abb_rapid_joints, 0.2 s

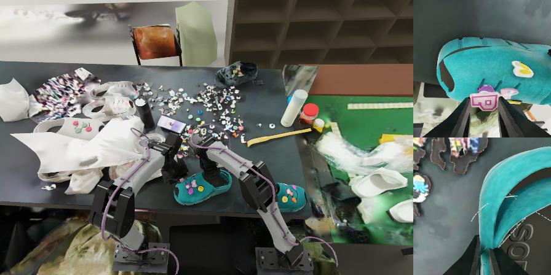R joints 43 135 114 -72 6 115, 339 10 66, 3 -11 -99, -95 -31 0, 6. L joints -19 95 69 -60 16 -45, 273 136 129, -2 -29 -96, 43 -87 25, 26. Camera -93 17 1007, 55 2 -83, 4 -100 0
T_ROB_R: MoveAbsJ [42.7,135.2,114.2,-72.1,5.9,114.6], vmax, fine, tool0;
T_ROB_R: g_MoveTo 5.9;
T_ROB_L: MoveAbsJ [-18.9,94.5,68.8,-59.9,16.5,-44.7], vmax, fine, tool0;
T_ROB_L: g_MoveTo 25.5;

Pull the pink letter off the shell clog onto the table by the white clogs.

T_ROB_R: MoveAbsJ [43.1,135.4,114.3,-72.3,6.1,113.4], vmax, fine, tool0;
T_ROB_R: g_MoveTo 0.0;
T_ROB_L: MoveAbsJ [-17.9,92.4,70.1,-61.1,16.2,-43.6], vmax, fine, tool0;
T_ROB_L: g_MoveTo 0.0;
